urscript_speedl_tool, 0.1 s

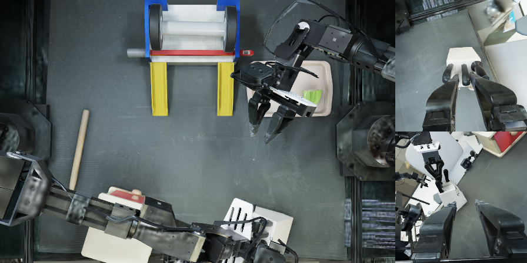R 139 664 9, -35 34 -87, -59 64 49, 27. L 137 692 -201, 65 74 -17, -27 1 -96, 16. Camera 854, 1 100 3, 100 -1 0

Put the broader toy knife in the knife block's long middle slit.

speedl(in_tool([0.000, 0.000, 0.000, 0.00, 0.00, 0.00]), a=5) # right
rq_move(141) # right
speedl(in_tool([-0.011, 0.006, -0.011, -0.02, -0.02, -0.01]), a=5) # left
rq_move(149) # left
